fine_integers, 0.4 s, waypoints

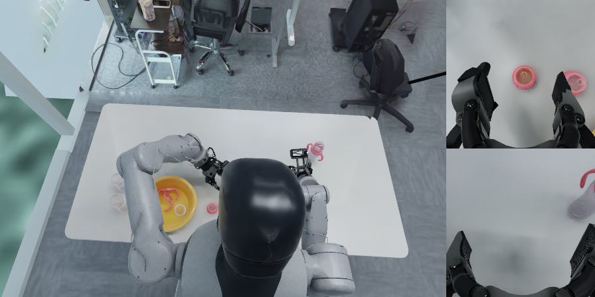R 454 -246 170, 80 12 -59, 14 -99 -1, 121. L 354 65 129, -40 -66 -64, -85 53 -1, 68. Camera -40 56 1288, 44 2 -90, 5 -100 1
45351,-24640,16960,-27351,-1859,-13817,12060,35436,6508,12948,11196,-20377,5411,6791

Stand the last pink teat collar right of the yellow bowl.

done
